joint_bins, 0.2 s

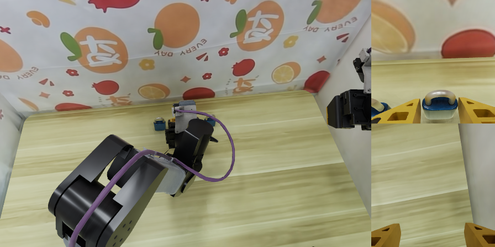R joints -21 75 84 -75 -5 -12, 265 -319 248, 41 -6 -91, -15 -99 0, 54. L joints -40 116 50 39 -36 -18, 425 -2 51, 93 -1 -38, -1 -100 1, 29. Camera 1 39 695, 54 -6 -84, -11 -99 0

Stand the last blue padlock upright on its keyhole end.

128 128 128 128 128 128 150 128 132 129 128 128 128 52
